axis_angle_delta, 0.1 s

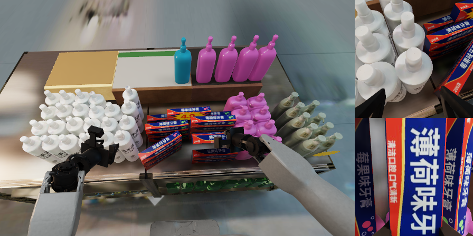R 501 -171 205, 54 29 -79, 82 5 57, 32. L 432 315 301, 72 -24 -65, -31 -95 0, 64. Base. Head 0 58. Camera 161 61 936, 52 -2 -85, -2 -100 1

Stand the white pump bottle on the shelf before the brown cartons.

right position: 0.0 0.0 0.0; rotation: 0.65 0.28 0.71 0.1; gripper: 1.6
left position: 0.1 -0.1 0.0; rotation: 0.26 -0.93 -0.26 0.3; gripper: 6.4
base: 0.0 0.0 0.0
head: 0.0 0.1
